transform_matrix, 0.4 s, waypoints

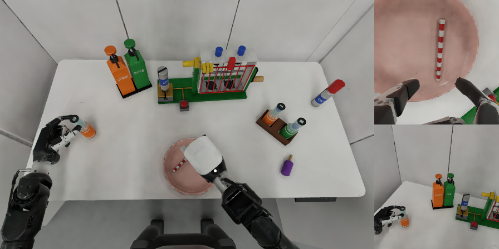R 311 -38 78, 33 2 -94, 67 70 25, 46, tips 4 115 185, 6 184 179, 0 118 110, -25 125 117, -49 124 113. L 424 344 111, 55 -83 -1, 83 55 -4, 26, tips 4 127 188, 4 171 184, 10 119 114, 34 124 118, 58 125 113. Camera 151 2 717, 40 -3 -92, -2 -100 3
right matrix: -0.668 0.666 0.333 0.311 0.711 0.703 0.020 -0.038 -0.220 0.250 -0.943 0.078; gripper: 0.046; thumb: 0.004 0.115 0.185; index: 0.006 0.184 0.179; middle: 0.000 0.118 0.110; ring: -0.025 0.125 0.117; little: -0.049 0.124 0.113
left matrix: -0.037 0.831 0.555 0.424 -0.011 0.555 -0.832 0.344 -0.999 -0.037 -0.011 0.111; gripper: 0.026; thumb: 0.004 0.127 0.188; index: 0.004 0.171 0.184; middle: 0.010 0.119 0.114; ring: 0.034 0.124 0.118; little: 0.058 0.125 0.113

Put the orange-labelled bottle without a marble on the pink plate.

right matrix: -0.659 0.569 0.492 0.281 0.571 0.804 -0.165 -0.202 -0.489 0.172 -0.855 0.078; gripper: 0.054; thumb: 0.004 0.116 0.185
left matrix: -0.018 0.980 0.197 0.369 -0.004 0.197 -0.980 0.199 -1.000 -0.018 0.000 0.146; gripper: 0.000
